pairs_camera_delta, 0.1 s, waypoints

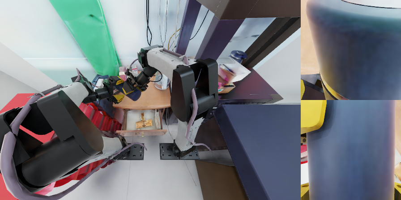R -110 -44 471, -68 61 41, 46 -8 89, 66. L -165 -65 491, 72 -31 62, 18 -79 -59, 92. Camera 914, -1 -52 -85

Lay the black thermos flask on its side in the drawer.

R: position x=+5 y=+7 z=+2 rotation rx=+1.4 ry=-1.5 rz=-0.8 grip=-41 | L: position x=-40 y=+7 z=-27 rotation rx=+3.9 ry=-1.7 rz=+0.6 grip=+1
